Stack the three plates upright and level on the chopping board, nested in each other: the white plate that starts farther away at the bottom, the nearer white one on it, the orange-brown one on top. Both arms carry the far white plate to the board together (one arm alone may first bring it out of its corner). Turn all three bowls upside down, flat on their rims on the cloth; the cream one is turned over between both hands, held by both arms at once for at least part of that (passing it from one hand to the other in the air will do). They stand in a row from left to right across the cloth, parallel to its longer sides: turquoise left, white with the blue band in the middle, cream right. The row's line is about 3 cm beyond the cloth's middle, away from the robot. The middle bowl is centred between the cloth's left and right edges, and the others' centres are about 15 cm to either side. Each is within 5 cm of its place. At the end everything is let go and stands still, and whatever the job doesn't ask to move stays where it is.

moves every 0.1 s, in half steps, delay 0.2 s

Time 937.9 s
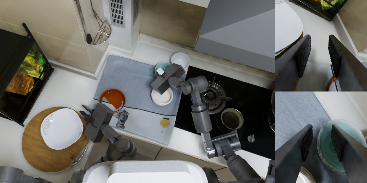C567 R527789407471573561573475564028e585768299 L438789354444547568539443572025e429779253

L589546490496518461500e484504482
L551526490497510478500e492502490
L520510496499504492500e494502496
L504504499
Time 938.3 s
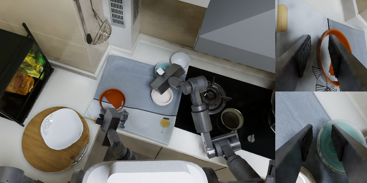C567 R527789407471573561573475564028e585768299 L456799353469561573532434568025e426780249

hold
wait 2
L503506510500500500491
L506514517500500500491
L507518521
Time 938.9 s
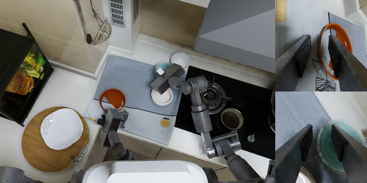C567 R527789407471573561573475564028e585768299 L457799353470561573532434568022e426781249

L504512513
L505508515e513496496
L509510520e517496501
L508506512
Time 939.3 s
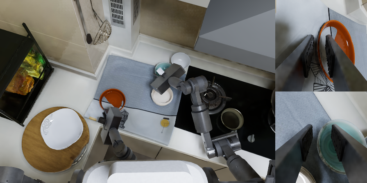C567 R527789407471573561573475564028e585768299 L458802357470561573532434568016e426780251

L503502503500500500484
L501500502500500500484
hold
hold
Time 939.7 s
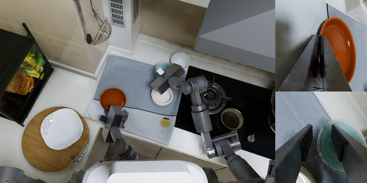C567 R527789407471573561573475564028e585768299 L459803358470561573532434568002e428780251

hold
L499488498
L499478496
L496466495
L496458495
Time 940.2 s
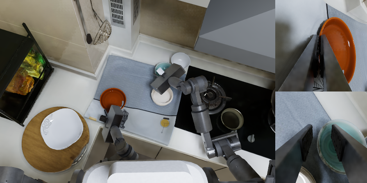C567 R527789407471573561573475564028e585768299 L459802358470561573532435568001e429780251

L474454479
L453452465
L457460470
L465470476
